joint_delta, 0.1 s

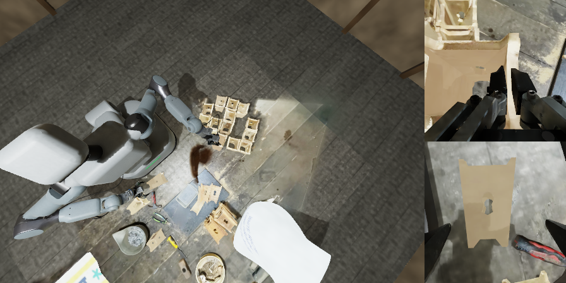R joints -84 17 -10 123 10 -24 -20, 155 -174 168, 10 43 -90, 98 -21 1, 101. L joints 117 -50 -70 -126 -84 38 -30, 328 495 333, 64 19 -75, 42 -90 13, 7. Camera 411 341 1449, -12 12 -98, 69 72 0

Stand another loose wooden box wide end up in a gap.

R489517484480480474508501 L500542506519489485411493
